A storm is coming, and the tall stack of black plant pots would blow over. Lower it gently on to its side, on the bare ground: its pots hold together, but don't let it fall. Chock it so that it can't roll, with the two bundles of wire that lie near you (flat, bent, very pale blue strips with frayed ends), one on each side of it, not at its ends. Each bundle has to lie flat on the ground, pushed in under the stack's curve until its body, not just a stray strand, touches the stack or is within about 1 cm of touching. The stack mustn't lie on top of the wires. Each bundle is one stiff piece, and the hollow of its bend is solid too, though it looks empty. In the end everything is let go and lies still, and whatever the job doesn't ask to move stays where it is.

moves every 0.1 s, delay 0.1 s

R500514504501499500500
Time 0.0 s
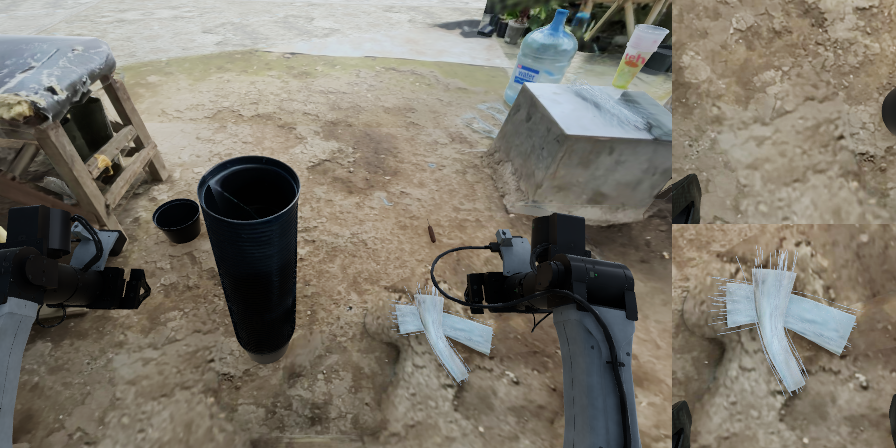C545 R580633338499587549600499505098 L405633337499588548600501501098

R499529508
R498539511502498500500
R498537515505497500500
R499532518508497500500
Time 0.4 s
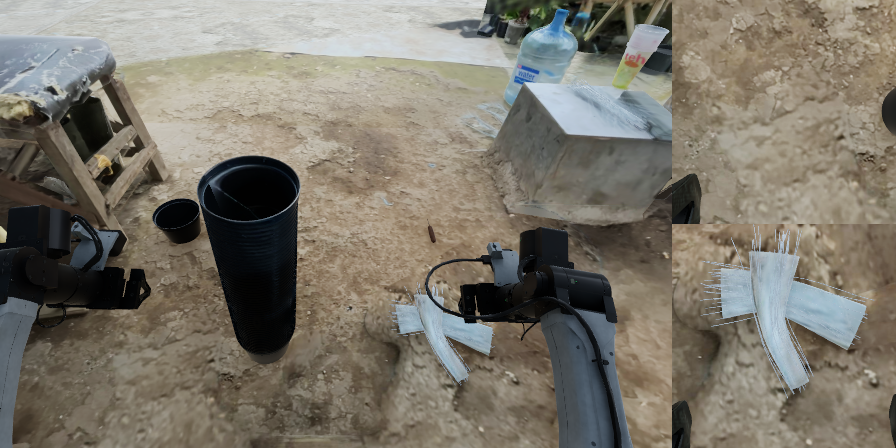C545 R580645339498590545600500505098 L405633337499588548600501501098

R499530520509496500500
R498530521509496500500
R498531522509495500500
R497531522509495499500
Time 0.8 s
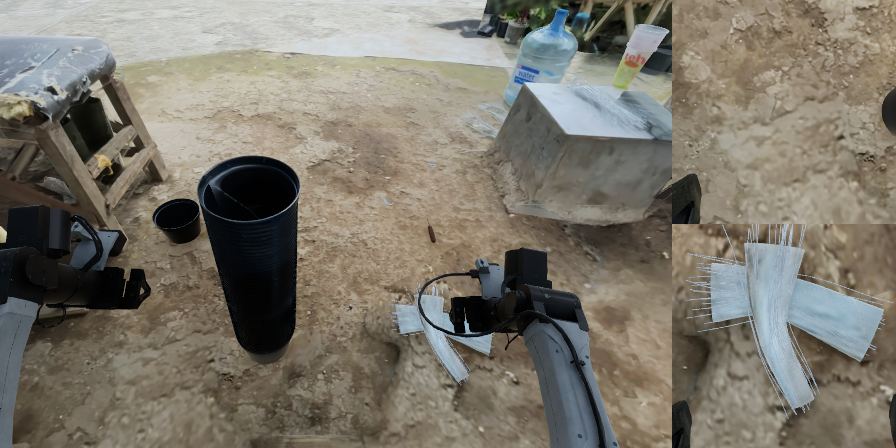C545 R580659342497589546600500506098 L405633337499588548600501501098

R497531522510495499500
R497531522510495500500
R496531522509495500500
R496531523509495500500
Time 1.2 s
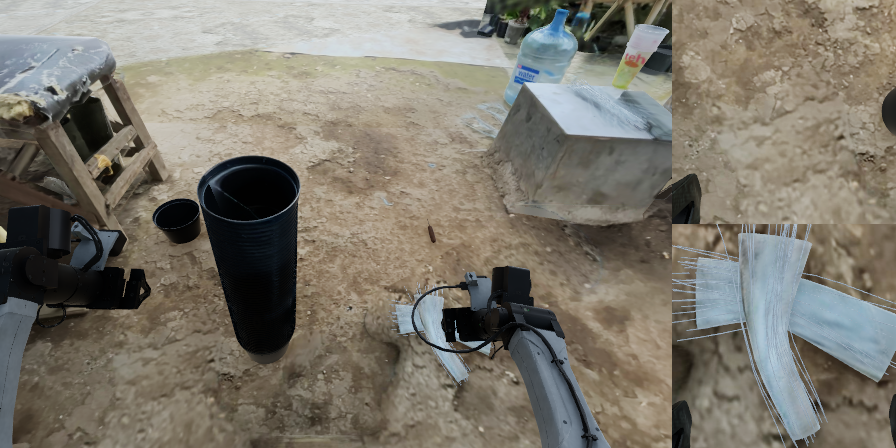C545 R580673345496587548600500509098 L405633337499588548600501501098

R496533523508495500500
R495532522507495500500
R495521519507496500500
R496515518507496500500
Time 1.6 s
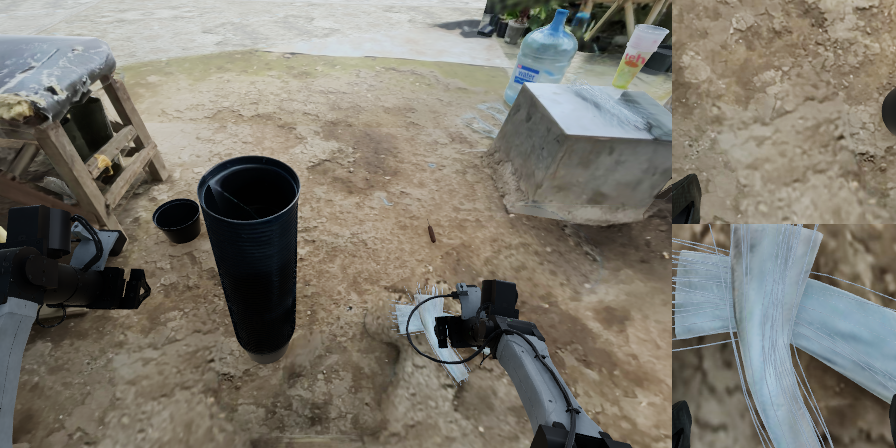C545 R580686348494586550599500511098 L405633337499588548600501501098

R496512515507496500500
R496514512505496500500
R496514509504497500500
R496511508503497501500
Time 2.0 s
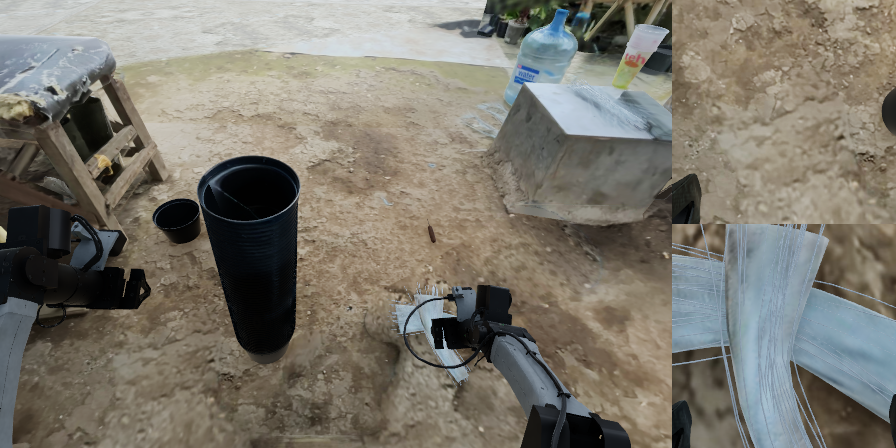C545 R580691351494584553599500512098 L405633337499588548600501501098

R495508507503497501500
R495508507503497501500
R495507505502497501500
R495508504501497501500
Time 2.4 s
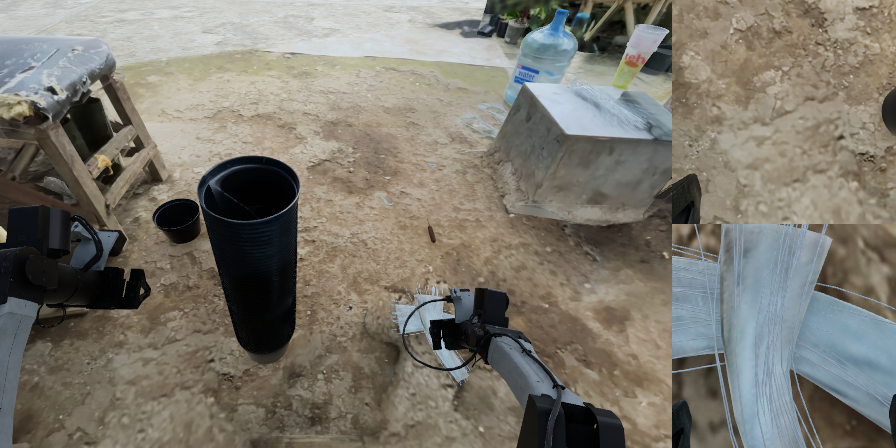C545 R580694353494583555599500512098 L405633337499588548600501501098

R495508503501497500500
R495507502501497500500
R495505501
R496502502
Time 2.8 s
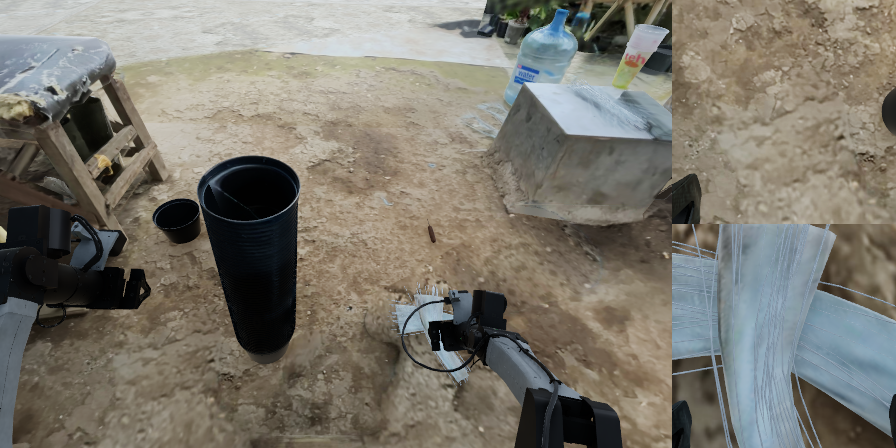C545 R579696353493583555599499513098 L405633337499588548600501501098

R496501502
R496502501
R496502501
R497502500
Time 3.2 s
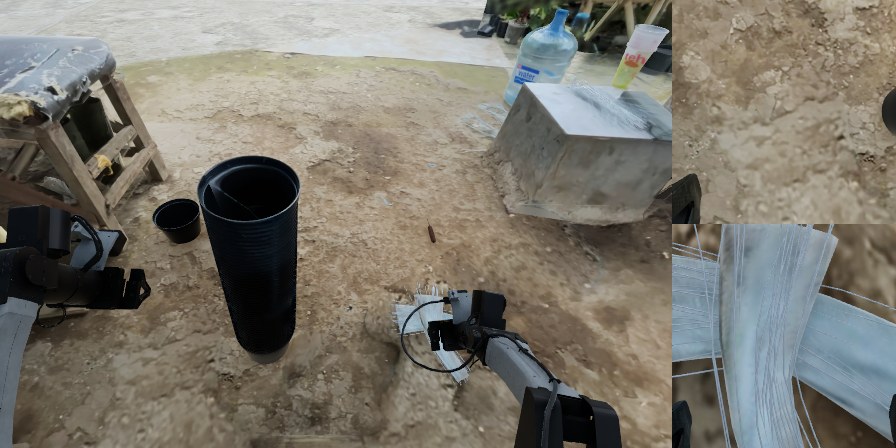C545 R579696354493583556599499514098 L405633337499588548600501501098

R498501500
hold
hold
hold
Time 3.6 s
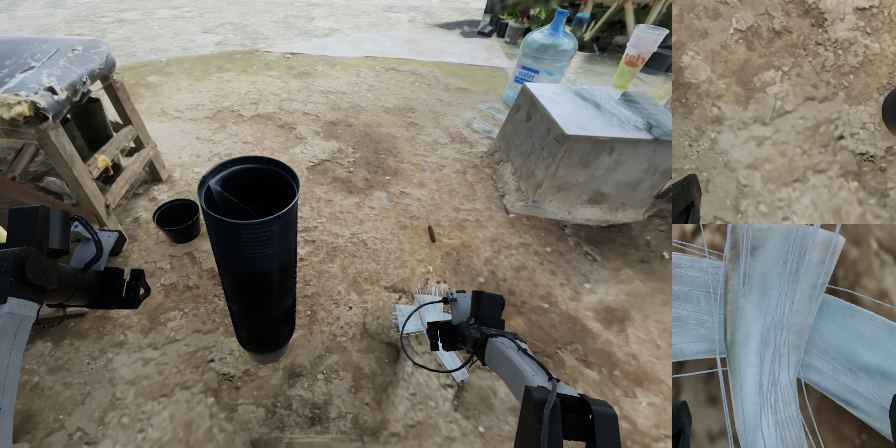C545 R578697354492583556599499515098 L405633337499588548600501501098

R500510498503499501500
R500518497506498501500
R500523496507497501500
R502512502507498501500
R505504509508499500500
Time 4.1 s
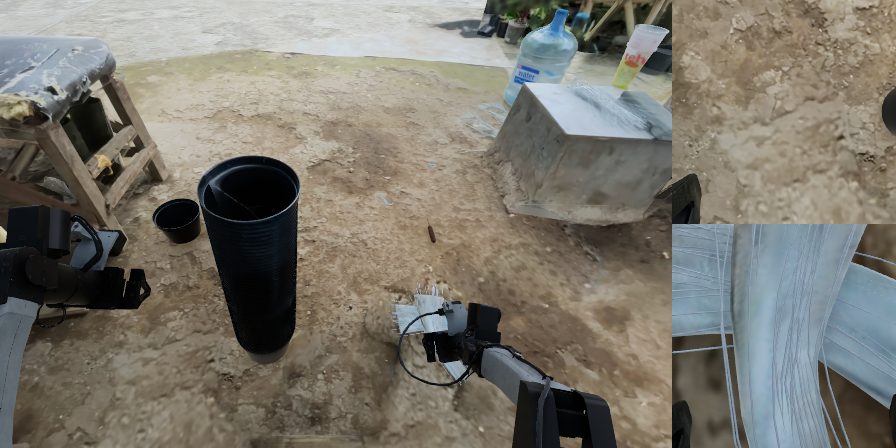C545 R576704350488582556598501518098 L405633337499588548600501501098

R506500512507500499500
R505505508505500499500
R505507504
R505506503
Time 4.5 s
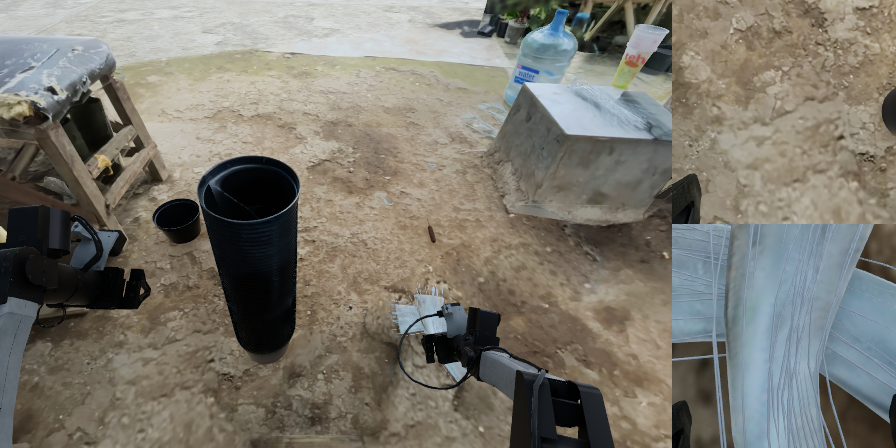C545 R577707352488580559598500520098 L405633337499588548600501501098

R505505502
R504507500
R504510499
R504509498
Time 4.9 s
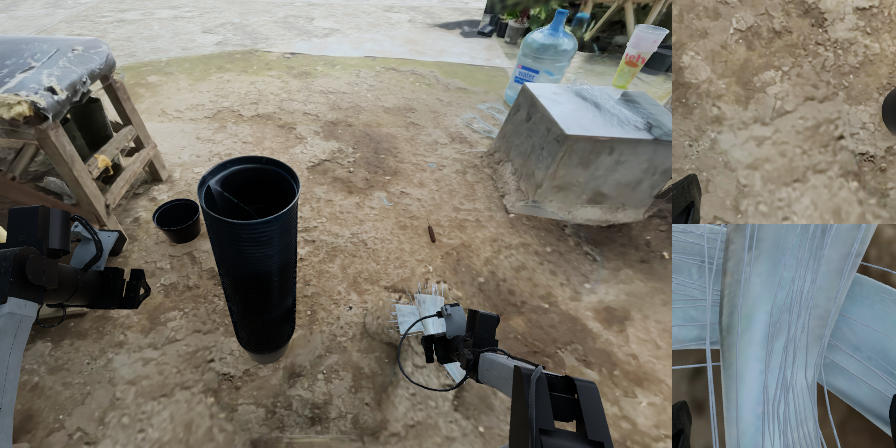C545 R577707353488578562598499521098 L405633337499588548600501501098

R503509497498502501500
R503508495497502501500
R503508495496502501500
R503508494496502502500
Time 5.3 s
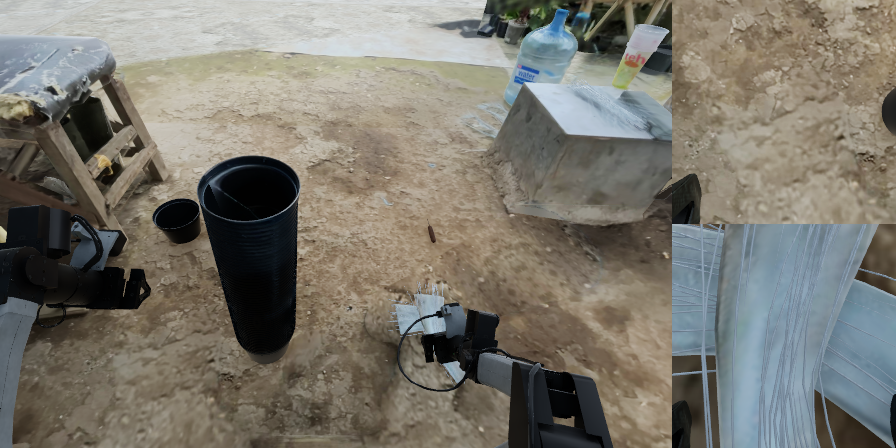C545 R577708354488577563598498521098 L405633337499588548600501501098

R503508494496502501500
R503508494496502501500
R503508494496502501500
R503508494496502502500
R503505494496502501460
R503502494496502501460
R499504492495501503460
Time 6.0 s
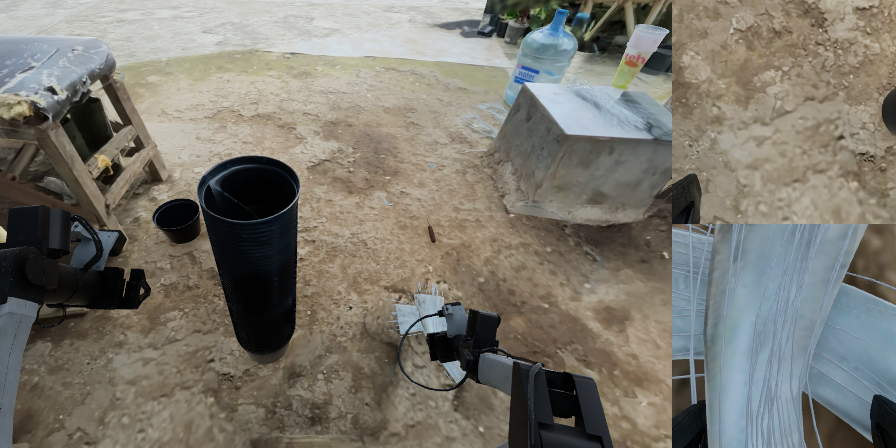C545 R578707355490576564598497520077 L405633337499588548600501501098

R499504492495501503460
R499504492495501503460
R499504492495501503460
R499504492495501503490
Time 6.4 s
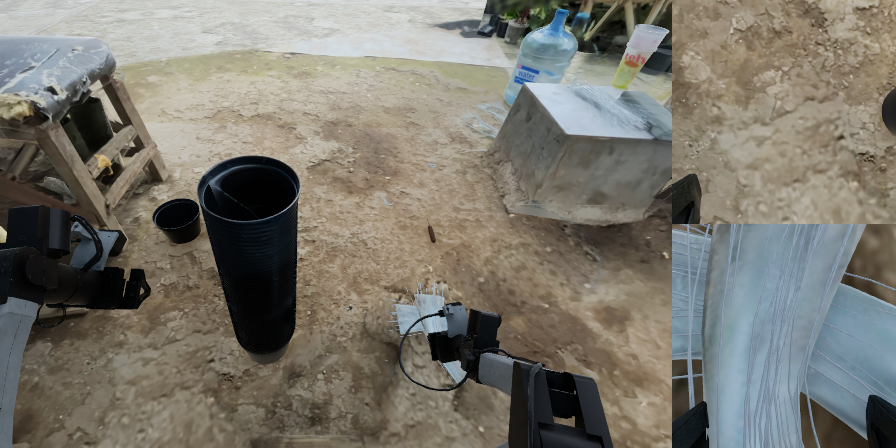C545 R579707355490576564598497519075 L405633337499588548600501501098

R499504492495501503490
R498504492495501502490
R497504493496501502490
R498503494497501502490
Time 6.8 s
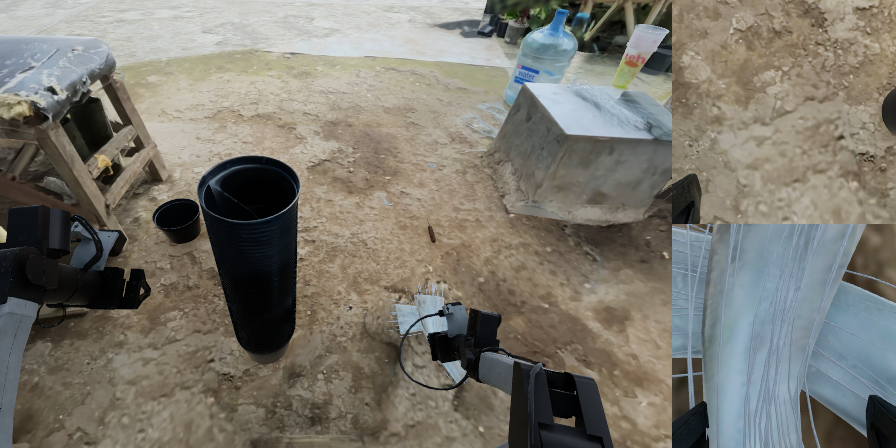C545 R578707354489577563598497519075 L405633337499588548600501501098

R499503495498501502490
R499503496
R499503497
R499503497
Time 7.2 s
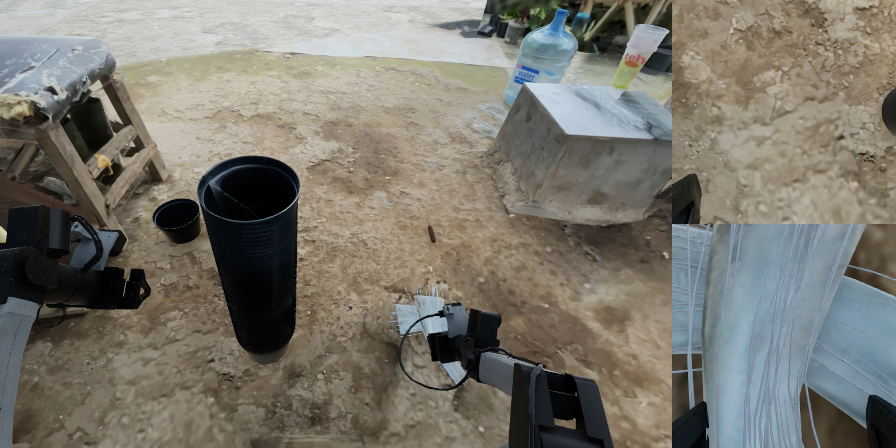C545 R578707354489577562598499519075 L405633337499588548600501501098

R499503498
R499502498
R500502498
R500502498
R500502498
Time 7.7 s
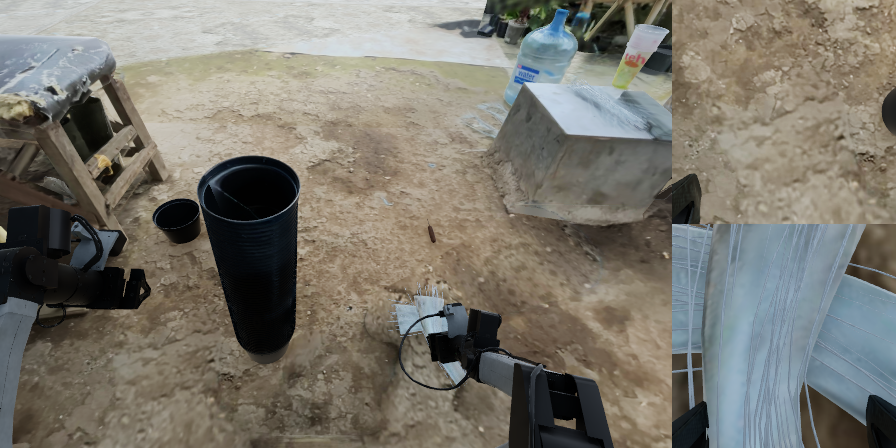C545 R578707354489577562598499519075 L405633337499588548600501501098

R500502498
R500502498
R500502498
R500502498
R500502498
R500502498
R500502499
R500502499
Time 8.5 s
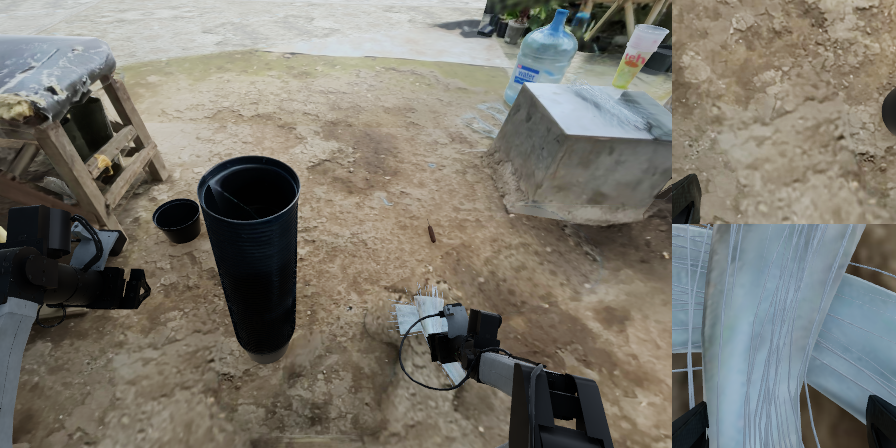C545 R578707354488577562598500519075 L405633337499588548600501501098

R500502499
R498484503501499499490
R496467507504497499490
R483462503503493499490
R473460504504490498490
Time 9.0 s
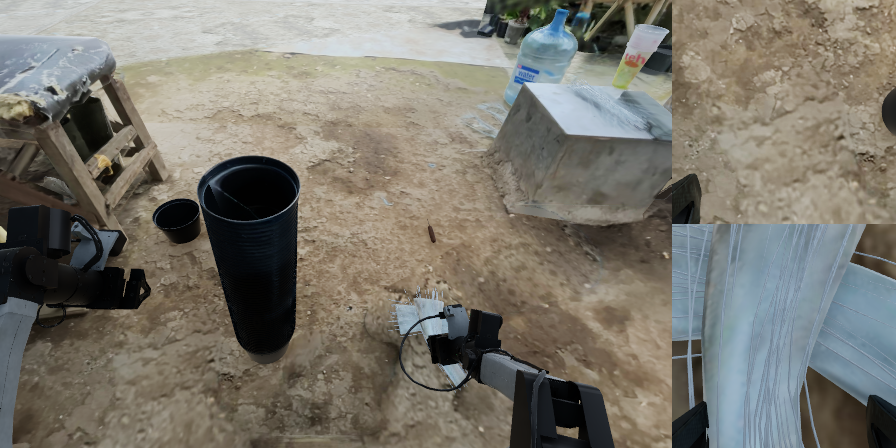C545 R577706350487580559598502519075 L405633337499588548600501501098

R477462513508491498490
R474463517510489497490
R471465518513488497490
R464466517513486497490
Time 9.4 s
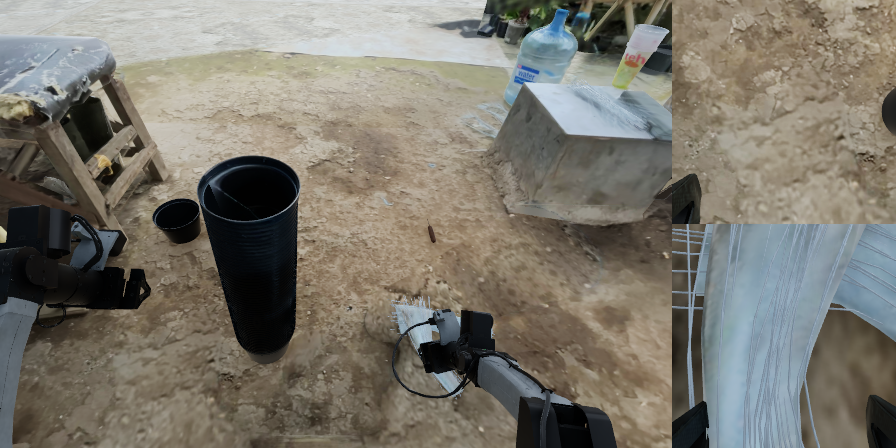C545 R568705344481584550596505528075 L405633337499588548600501501098

R461467515514485498490
R462468515515485498490
R460469514515485499490
R470470518515489499490
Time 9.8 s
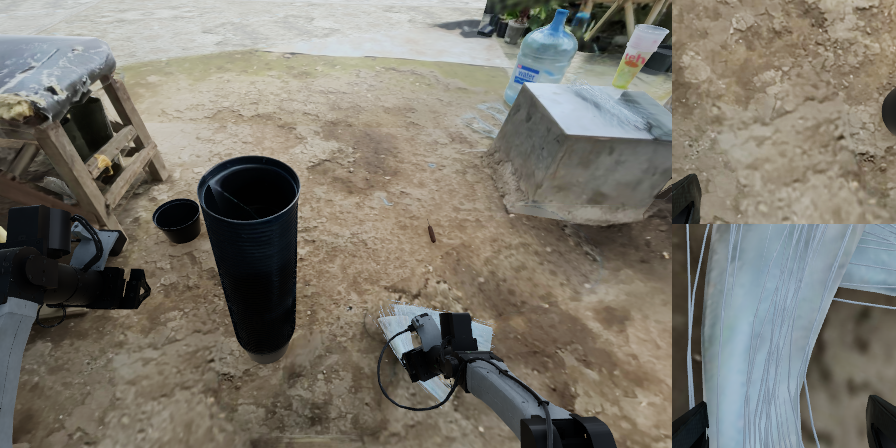C545 R556704338473586543589506544075 L405633337499588548600501501098

R470469519516489500490
R466467520518488501490
R458465519519485501490
R465465522519489502490
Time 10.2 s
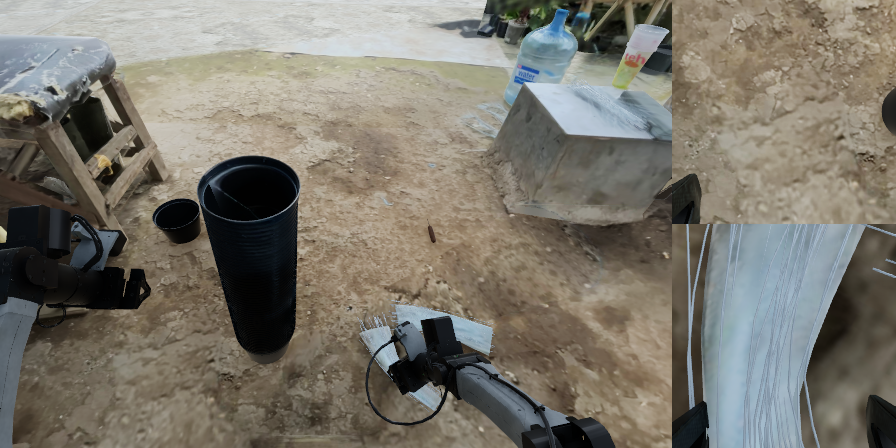C545 R546705332468588536582507557075 L405633337499588548600501501098

R466466521519490503490
R463466520519489504490
R455466515519486505490
R461466519519489506490
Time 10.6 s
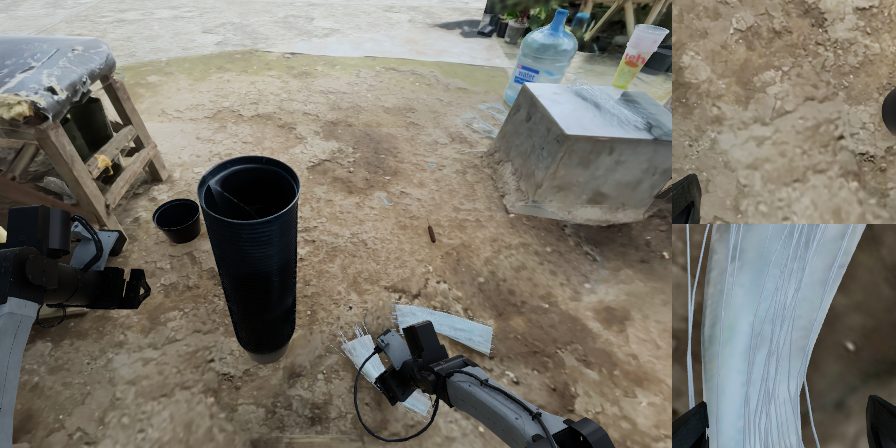C545 R537705327464588530572507569075 L405633337499588548600501501098

R461466518519491507490
R458466515519491508490
R450466510519488508490
R457465516519491509490
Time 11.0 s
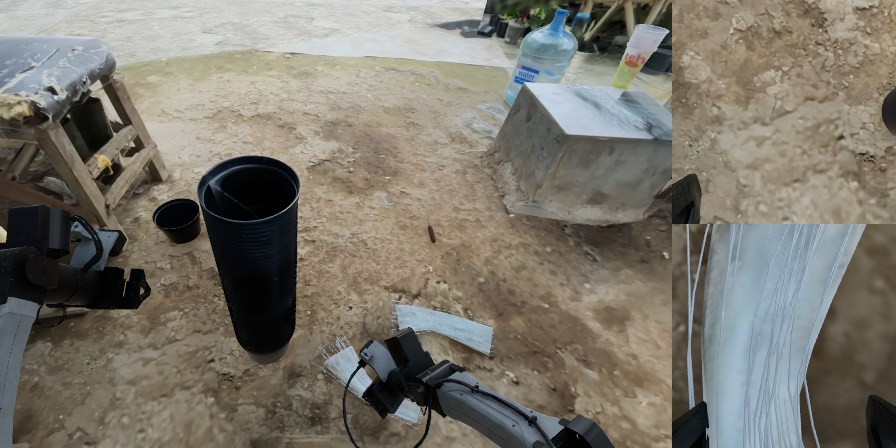C545 R529705320460589524562507578075 L405633337499588548600501501098

R457464516518493510490
R454464513518494511490
R448464507518493512490
R452463512517495513490
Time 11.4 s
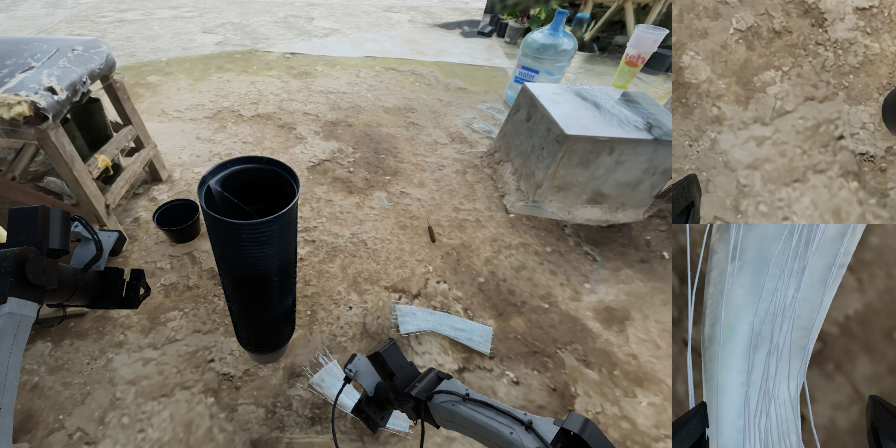C545 R522705313459589519552506585075 L405633337499588548600501501098

R451463513517498514490
R448463511517499514490
R440462506517498515490
R445462510516499516490
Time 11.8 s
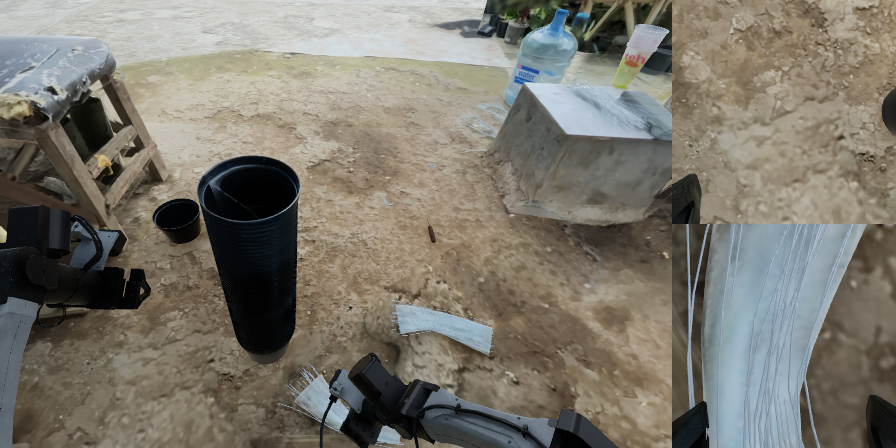C545 R515705305459590516545505589075 L405633337499588548600501501098

R441462513515502517490
R436461511514503517490
R440460514513503517490
R436459511512503518490
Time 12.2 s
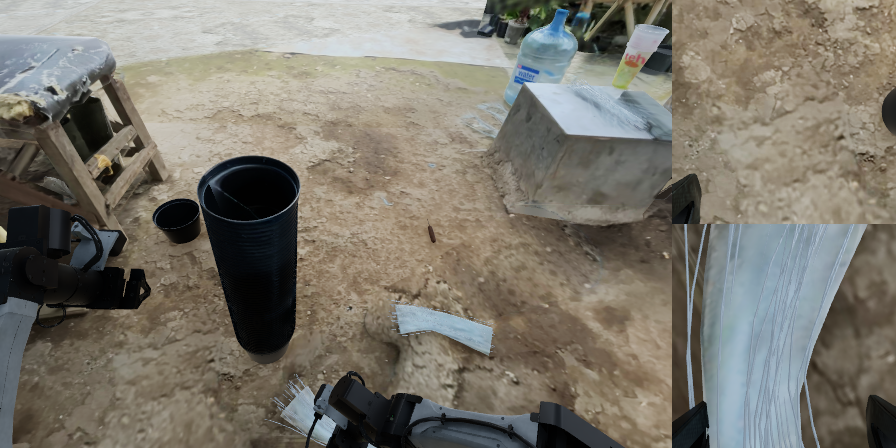C545 R508706299460590516541502591075 L405633337499588548600501501098

R444459515512504519490
R434459514513505519490
R440459516512504520490
R431459515512505520490
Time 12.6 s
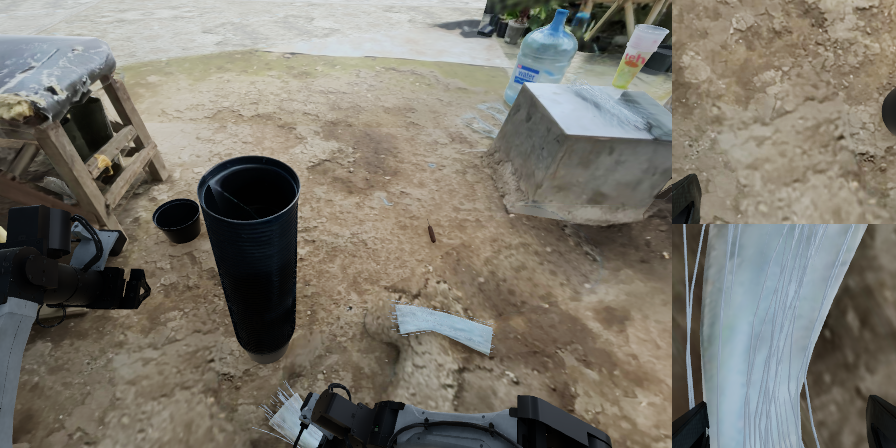C545 R502707296461590517542501591075 L405633337499588548600501501098

R439458517511505520490
R444458518511505520490
R438458515511505521490
R442458517511505520490
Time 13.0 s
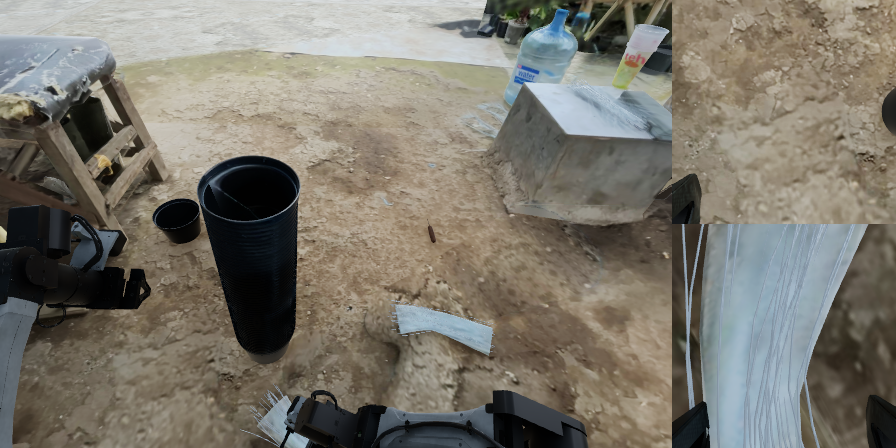C545 R497707294462590518543500590075 L405633337499588548600501501098

R443457517511504521490
R450457518510504521490
R438458519511507520490
R438458519511506520490
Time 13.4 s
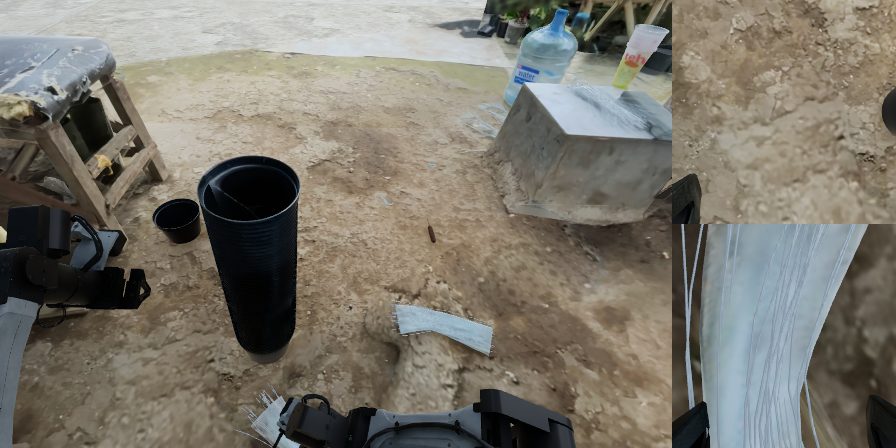C545 R493707294462591519545500589075 L405633337499588548600501501098

R441457518511505521490
R438457518510507521490
R442458519511507520490
R444458519511505520490
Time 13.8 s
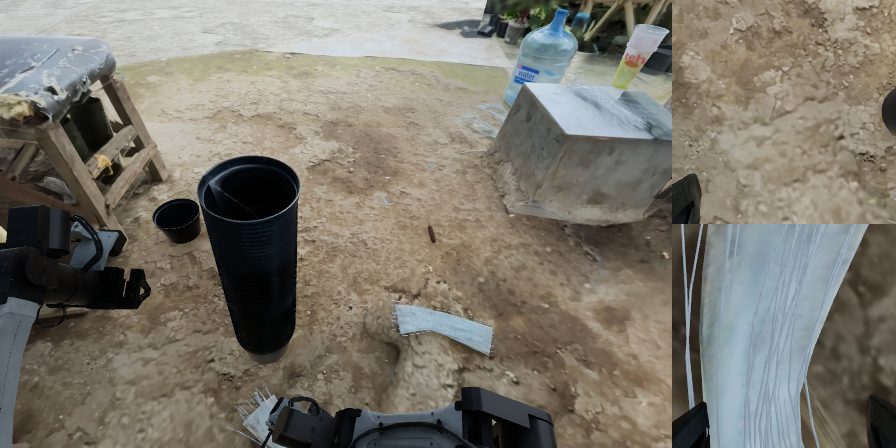C545 R487707294463590521547499588075 L405633337499588548600501501098

R438457518510507520490
R442458518510507520490
R444458518510506520490
R452458516510504520490
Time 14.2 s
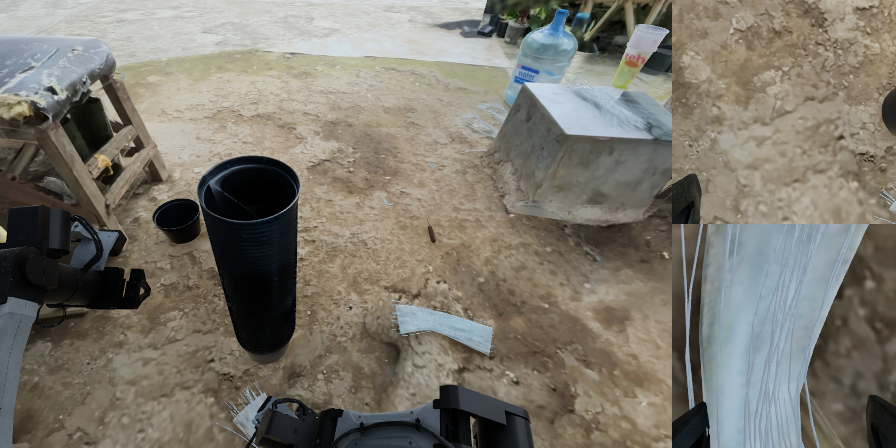C545 R482707294464590523550498586075 L405633337499588548600501501098

R441459521511508520490
R441459521511508520490
R444458520511507520490
R440457522511509520490
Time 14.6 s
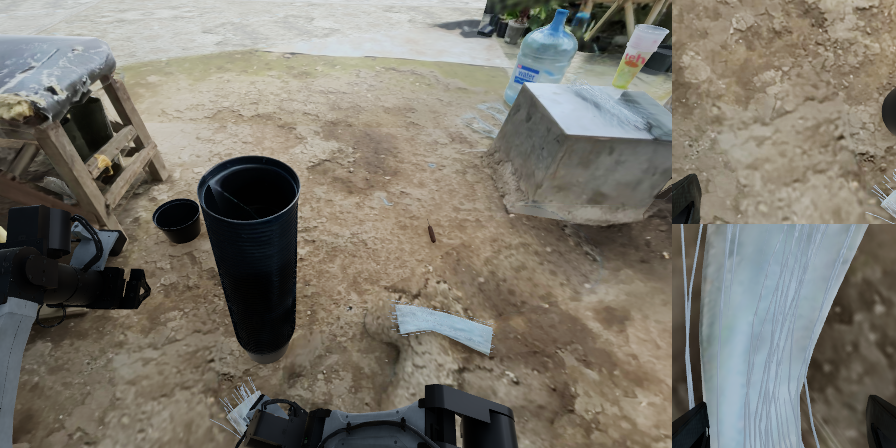C545 R478707295465590525553498585075 L405633337499588548600501501098

R443457521510508519490
R445457520510506520490
R441458521511509519490
R445459520511508518490
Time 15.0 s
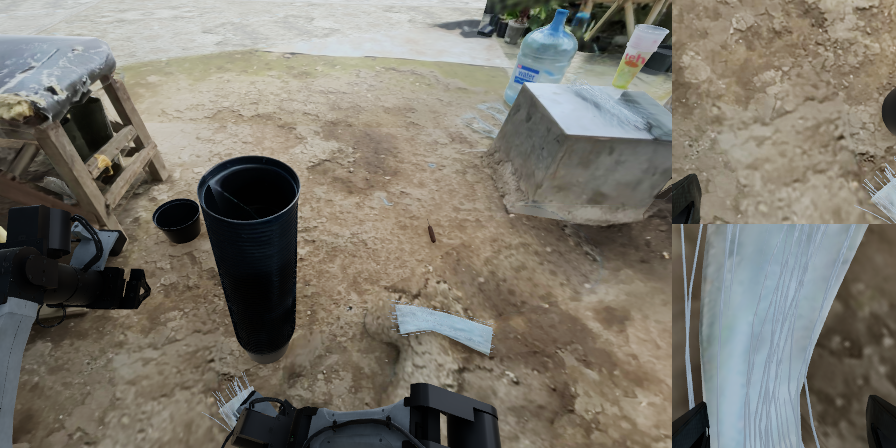C545 R473707296465590527557497582075 L405633337499588548600501501098

R434459528511512519490
R443458525511510519490
R438458531511513518490
R435459535511516517490
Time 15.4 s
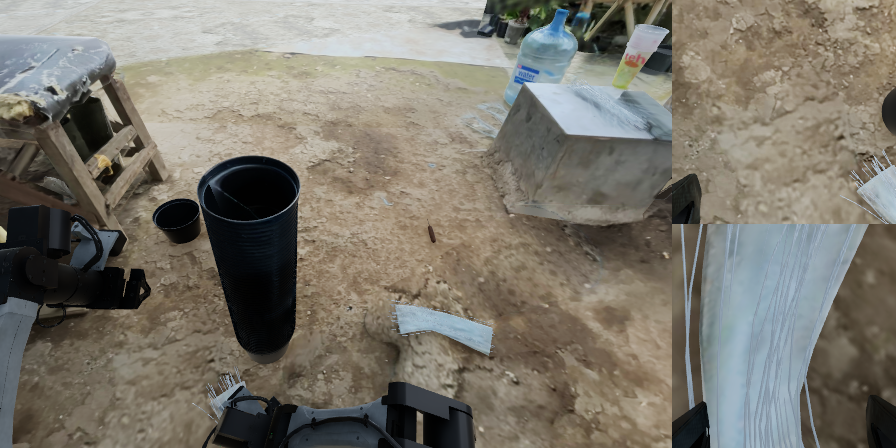C545 R465707298467590530562497578075 L405633337499588548600501501098

R441460532511514517490
R452460527511511518490
R457460532511513516490
R448460541512517515490
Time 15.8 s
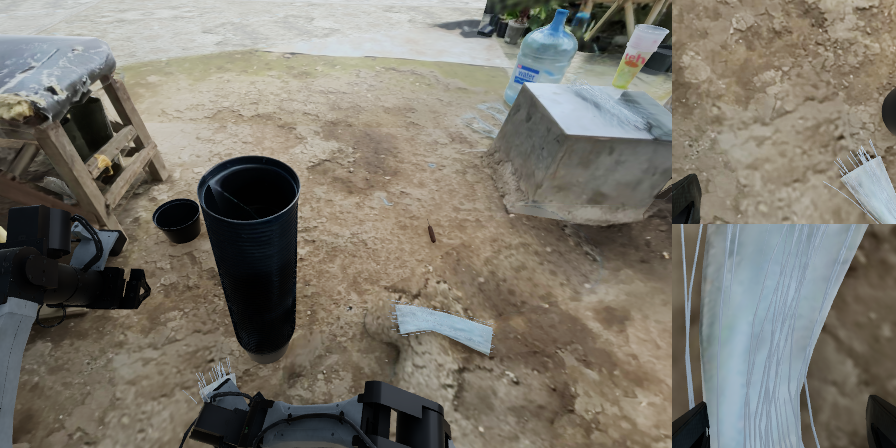C545 R457707302470589533569496573075 L405633337499588548600501501098

R447459540512515517490
R447459545513517517490
R461460537512514515490
R457464544512516515490
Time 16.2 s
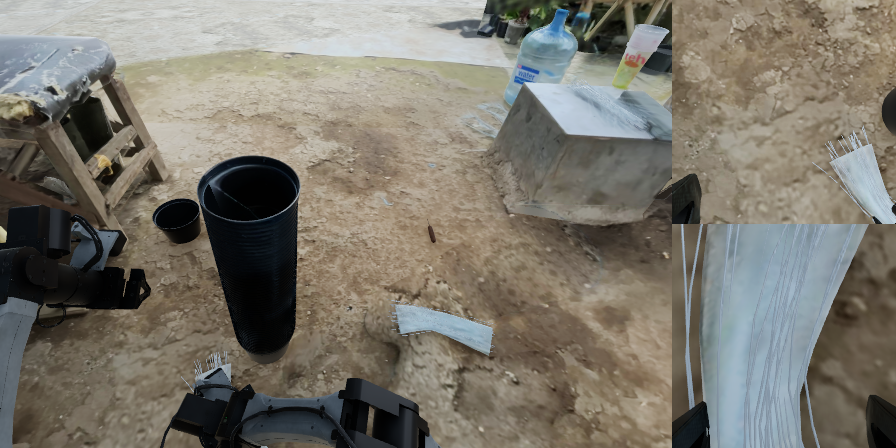C545 R449707307474589537576495565075 L405633337499588548600501501098

R457469550513518514490
R456472555513520514490
R460477554513519514490
R470480547512516512490
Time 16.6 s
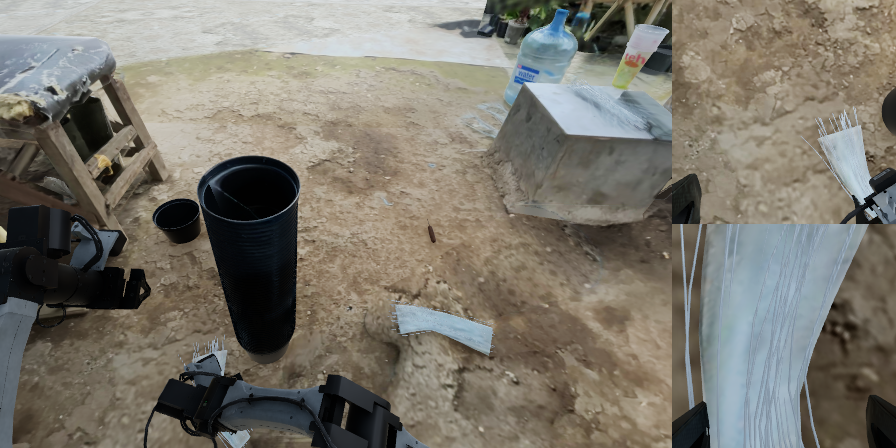C545 R441709316478588542584495554075 L405633337499588548600501501098

R477482541512514511490
R479484536511512510490
R481486535511511509490
R482487533511509509490
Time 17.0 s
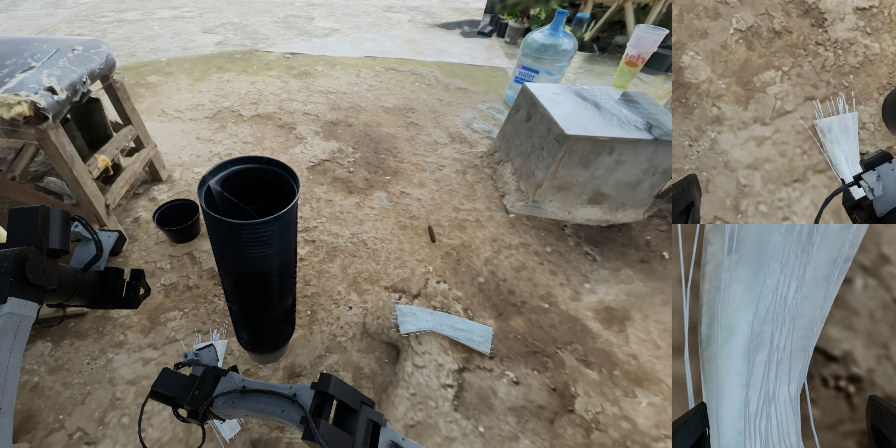C545 R437710321481587544589496546075 L405633337499588548600501501098

R485490531511508508490
R488493528510507508490
R488496528510507507490
R489499529509507507490
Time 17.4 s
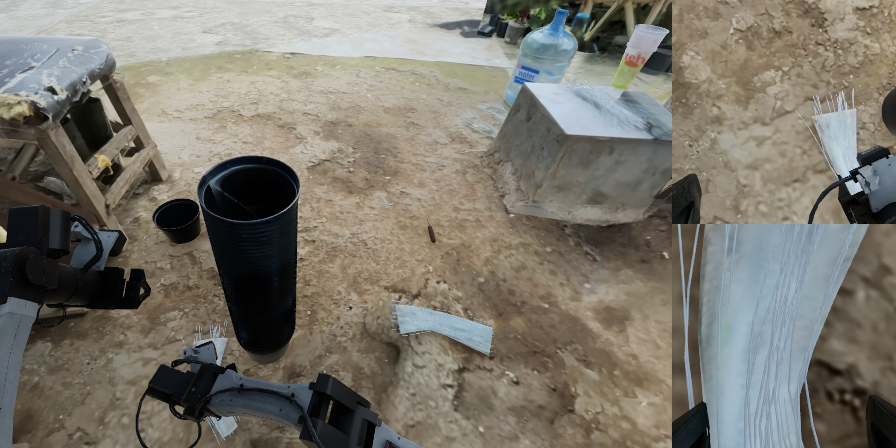C545 R436710322482587545590497544075 L405633337499588548600501501098

R489501529509507506490
R490502529509506506490
R490502528509506506490
R490502528509506506490
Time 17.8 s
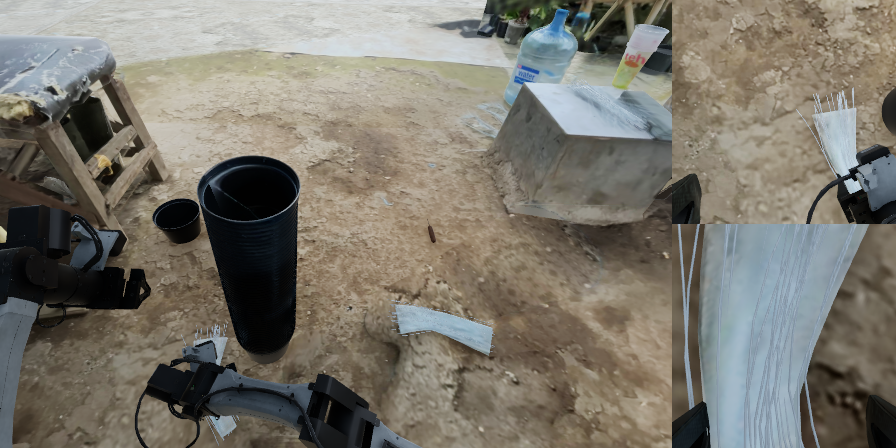C545 R436710323482587545590497543075 L405633337499588548600501501098

R490502528509506506490
R490502527509505506490
R491502527509505506490
R490502527509505506490
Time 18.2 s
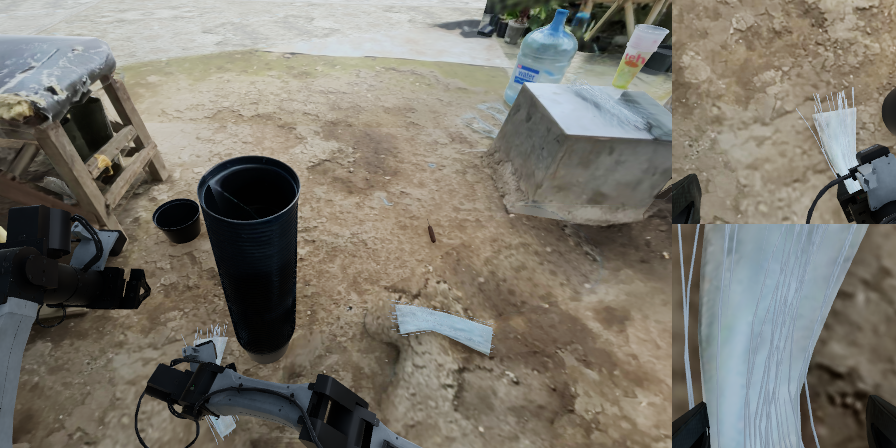C545 R435710323482588545591497542075 L405633337499588548600501501098

R491502527509505506490
R491502527509505506490
R491496527509505506490
R491490527509505506490
R490491527509505506524
R490491527509505506524
R491491527509505506521
R490490522509504506500
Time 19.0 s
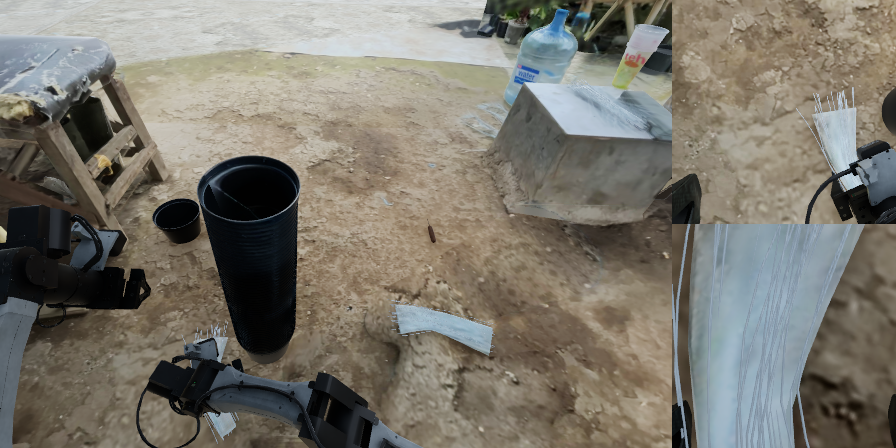C545 R436711325483587545591497541097 L405633337499588548600501501098

R487490517509503506500
R488490514508502505500
R490477506506501505500
R494465497504499504500
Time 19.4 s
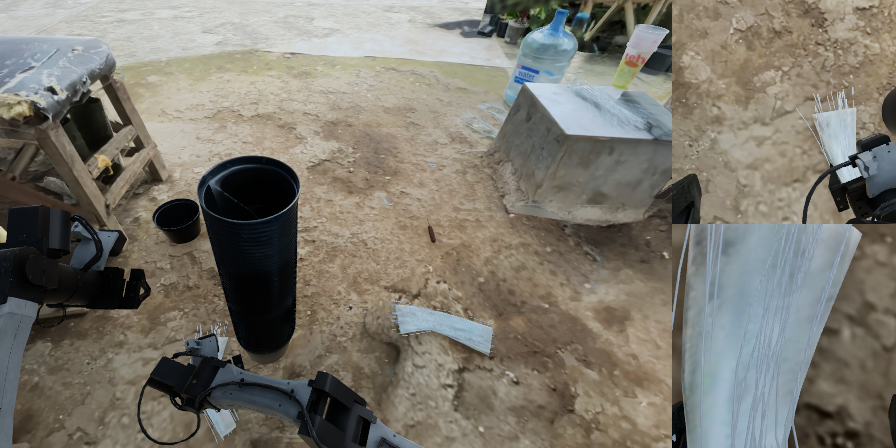C545 R435710328483585550592496538098 L405633337499588548600501501098

R506463485502497503500
R517464474500494502500
R526461467500493502500
R515461473500493503500
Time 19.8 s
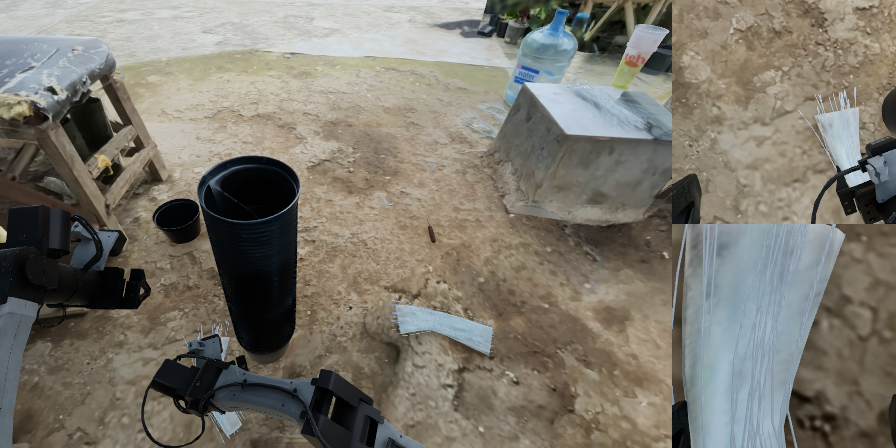C545 R440708326484585551592494539098 L405633337499588548600501501098

R513467476500492505500
R517475476500491505500
R529480471498490503500
R516476475498491505500
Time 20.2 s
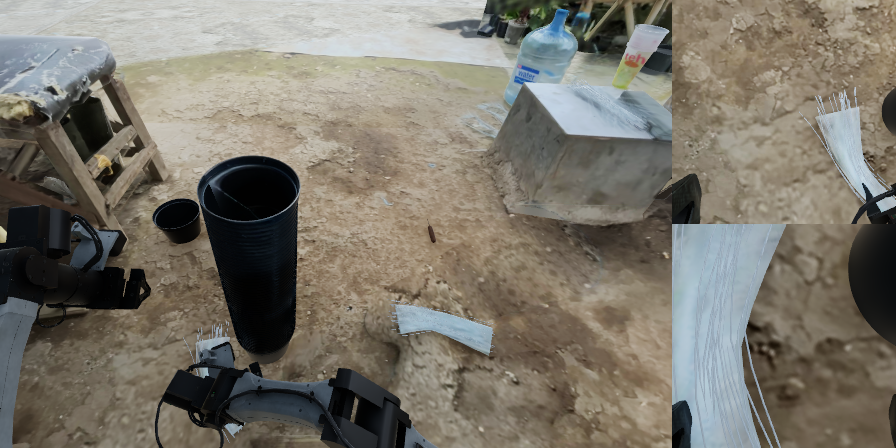C545 R451704320485586549589490544098 L405633337499588548600501501098

R512473478498490508500
R516476479498489507500
R529481476497488505500
R519481480497489505500
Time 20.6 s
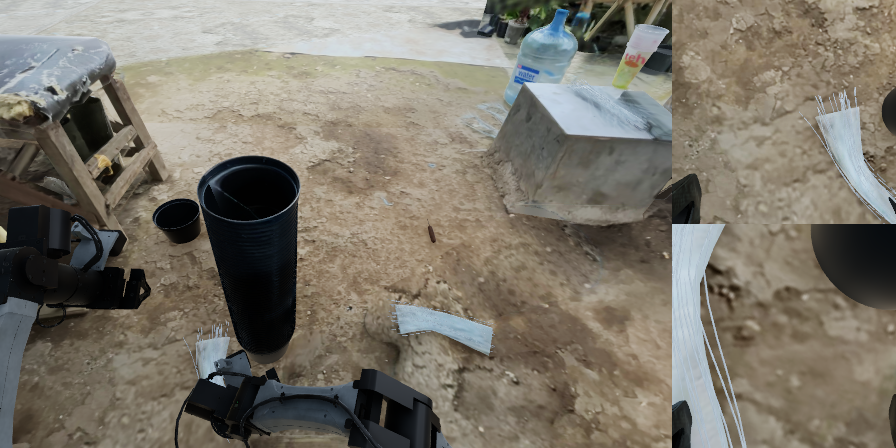C545 R461702315483586547586490550098 L405633337499588548600501501098

R519481485497488506500
R522483488497487506500
R533486488496486504500
R523485492497489505500
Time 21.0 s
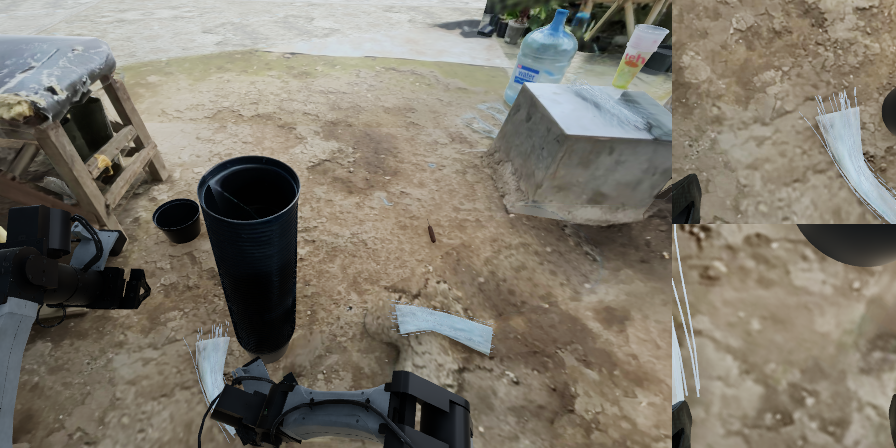C545 R472701311480588543581490558098 L405633337499588548600501501098

R521484498497488505500
R523487501497487505500
R533490503496485503500
R524488501497487504500
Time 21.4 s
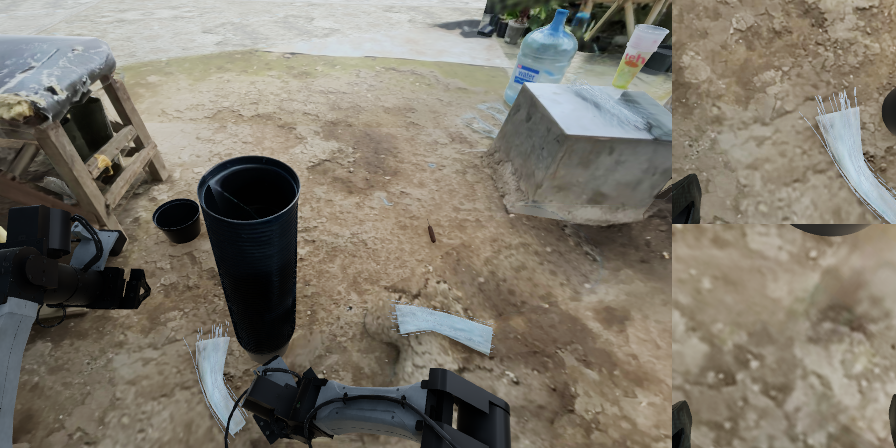C545 R483701312478589540576490564098 L405633337499588548600501501098

R521487504497486504500
R521489507496484504500
R529491511496483503500
R522491508497486503500
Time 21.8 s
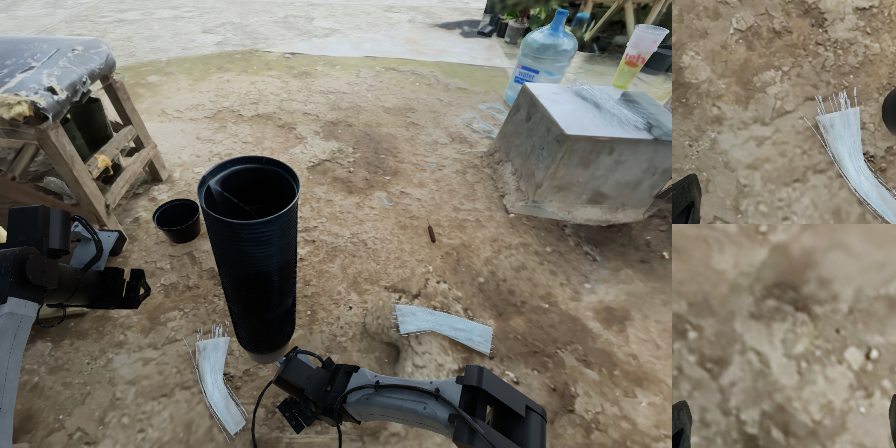C545 R494700317477591535570491571098 L405633337499588548600501501098

R518491507497484503500
R519491509497482503500
R526493512496481502500
R522492509497484502500
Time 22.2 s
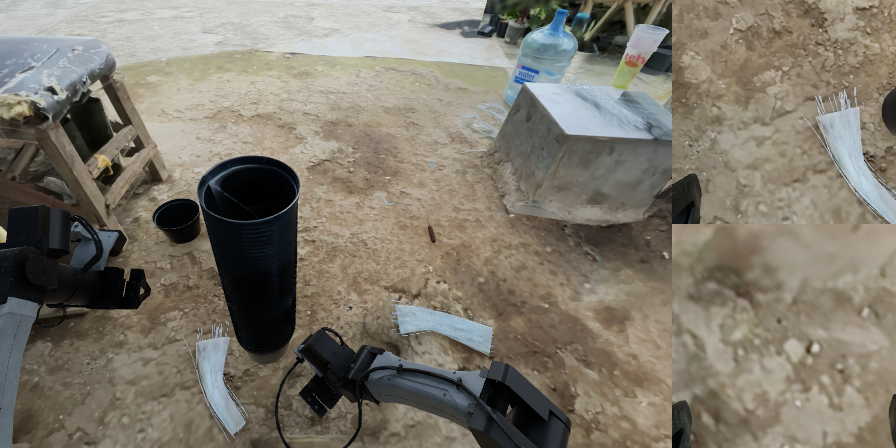C545 R503699325475592530564492577098 L405633337499588548600501501098

R520493507497482502500
R521494507496481502500
R525493511496481502500
R519492508497484502500
